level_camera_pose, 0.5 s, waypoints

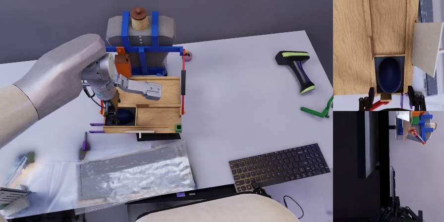R 308 842 73, -45 0 90, 0 -100 0, 4. L -163 687 294, 0 100 2, 1 2 -100, 66. Camera 848, 0 92 39, 100 0 0
R577711268455500590500400500004 L459672324500600502501502400066

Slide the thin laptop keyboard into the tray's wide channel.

R577703268455499589500400499000
